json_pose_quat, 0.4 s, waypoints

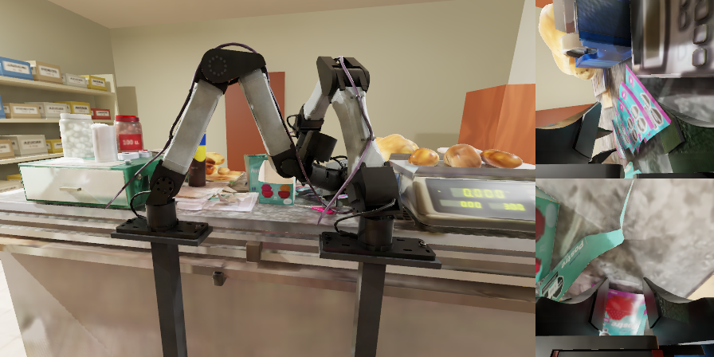R 437 -50 17, 29 31 -90, 73 -69 0, 50. L 257 -198 49, 61 -71 -35, -47 3 -88, 77. Camera -476 -106 243, 96 18 -22, 18 -98 0
{"right": {"position": [0.437, -0.050, 0.017], "rotation": [0.088, -0.896, -0.387, -0.201], "gripper": 0.050}, "left": {"position": [0.257, -0.198, 0.049], "rotation": [0.103, -0.412, 0.710, -0.562], "gripper": 0.077}}

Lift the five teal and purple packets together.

{"right": {"position": [0.441, -0.049, 0.019], "rotation": [0.088, -0.899, -0.376, -0.207]}, "left": {"position": [0.259, -0.196, 0.047], "rotation": [0.108, -0.411, 0.710, -0.562], "gripper": 0.078}}
